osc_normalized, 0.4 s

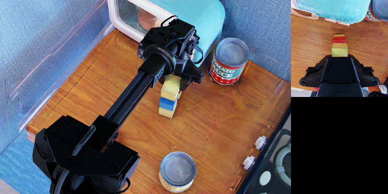R 412 64 94, 1 0 -100, 28 -96 0, 29. Camera 105 -104 781, 32 25 -91, 61 -79 0

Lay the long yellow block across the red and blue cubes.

[-0.028, -0.001, -0.069, 0.003, 0.032, -0.010, 0.35]
